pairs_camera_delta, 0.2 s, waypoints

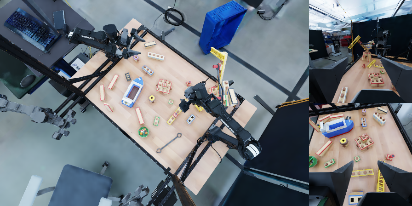R 190 -41 971, -46 -22 86, 71 -67 21, 59. L -79 -340 931, 95 29 -14, -31 93 -21, 80. Camera 1109, 0 -24 -97

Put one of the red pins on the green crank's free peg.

R: position x=+19 y=-50 z=+43 rotation rx=-7.1 ry=+8.0 rz=+7.5 grip=-1
